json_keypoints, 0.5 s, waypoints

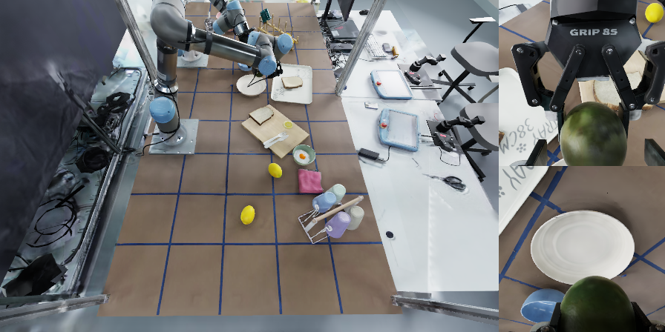R 483 -31 188, -33 47 -82, -81 -58 0, 62. L 469 -12 212, 41 -58 -71, -82 -58 0, 87. Camera 423 -1126 1010, 1 49 -87, 100 0 1
{"right": {"points": [522.9, -87.6, 285.6, 516.0, -7.5, 187.6, 449.6, -54.7, 187.6]}, "left": {"points": [419.5, 57.5, 296.7, 424.7, -42.7, 211.8, 512.3, 19.4, 211.7]}}

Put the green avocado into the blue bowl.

{"right": {"points": [523.0, -87.6, 285.5, 499.3, -19.3, 187.5, 465.9, -43.0, 187.6]}, "left": {"points": [423.9, 51.3, 290.0, 429.1, -49.1, 205.1, 517.0, 13.1, 205.3]}}
